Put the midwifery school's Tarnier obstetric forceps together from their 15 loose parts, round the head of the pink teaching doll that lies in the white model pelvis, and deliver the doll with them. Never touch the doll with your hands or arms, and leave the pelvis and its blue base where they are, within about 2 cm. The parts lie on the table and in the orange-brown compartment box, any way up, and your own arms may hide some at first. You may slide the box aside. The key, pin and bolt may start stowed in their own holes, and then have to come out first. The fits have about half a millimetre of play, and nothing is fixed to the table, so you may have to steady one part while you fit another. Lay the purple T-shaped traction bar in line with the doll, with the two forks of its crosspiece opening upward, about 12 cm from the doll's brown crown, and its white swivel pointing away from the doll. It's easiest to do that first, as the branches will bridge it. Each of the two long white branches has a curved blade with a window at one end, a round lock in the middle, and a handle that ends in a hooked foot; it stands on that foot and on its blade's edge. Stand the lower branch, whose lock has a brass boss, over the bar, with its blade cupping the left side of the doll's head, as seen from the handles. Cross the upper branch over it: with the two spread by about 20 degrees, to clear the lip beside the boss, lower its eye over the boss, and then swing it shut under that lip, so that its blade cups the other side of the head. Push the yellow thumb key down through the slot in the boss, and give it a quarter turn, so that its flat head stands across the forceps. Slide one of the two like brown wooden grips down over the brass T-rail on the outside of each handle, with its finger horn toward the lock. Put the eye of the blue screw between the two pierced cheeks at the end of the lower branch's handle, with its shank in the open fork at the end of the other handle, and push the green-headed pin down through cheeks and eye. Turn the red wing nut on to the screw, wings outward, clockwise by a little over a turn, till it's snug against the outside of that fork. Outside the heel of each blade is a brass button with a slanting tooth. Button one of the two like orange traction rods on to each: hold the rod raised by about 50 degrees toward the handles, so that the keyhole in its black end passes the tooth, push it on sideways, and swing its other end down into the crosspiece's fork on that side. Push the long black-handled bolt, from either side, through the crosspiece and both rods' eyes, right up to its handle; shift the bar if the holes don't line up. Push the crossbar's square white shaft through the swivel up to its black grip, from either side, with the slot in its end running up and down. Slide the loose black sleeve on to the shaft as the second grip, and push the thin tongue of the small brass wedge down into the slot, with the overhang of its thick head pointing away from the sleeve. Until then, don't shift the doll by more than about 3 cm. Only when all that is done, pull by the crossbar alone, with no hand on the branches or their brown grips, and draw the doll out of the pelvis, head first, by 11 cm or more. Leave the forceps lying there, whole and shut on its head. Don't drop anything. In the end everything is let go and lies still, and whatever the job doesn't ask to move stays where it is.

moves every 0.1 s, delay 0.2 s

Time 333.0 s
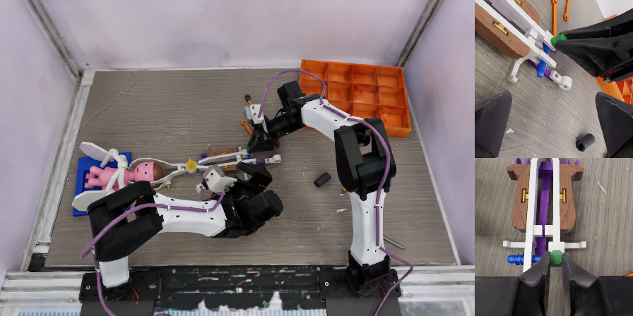C561 R504724382413547483481499598013 L506718361490533594557424532088

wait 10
R502501500
R503501501
R505501501
R505501501
R506501501
R508501501
R507500501
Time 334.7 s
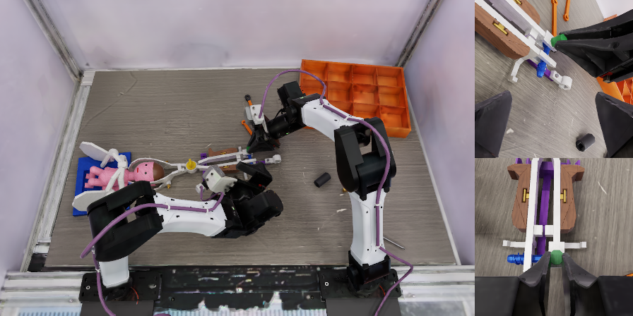C561 R504724381413547483480498598013 L506718361490533594557424532088

R507500502
R507500502
R507500502
R507500502499502498490
